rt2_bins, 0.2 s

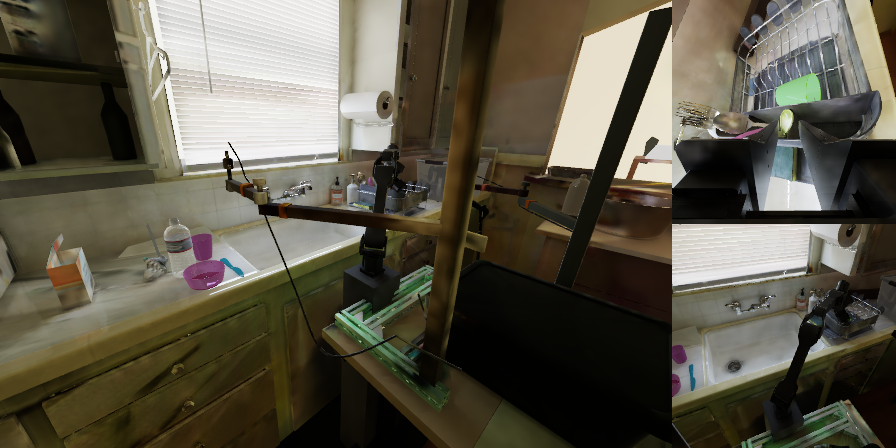R 345 -509 360, 44 -57 -69, -86 -5 -50, 23. Camera -508 616 643, 70 -62 -35, -66 -75 1

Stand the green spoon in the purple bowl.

0 130 125 125 128 128 128 188
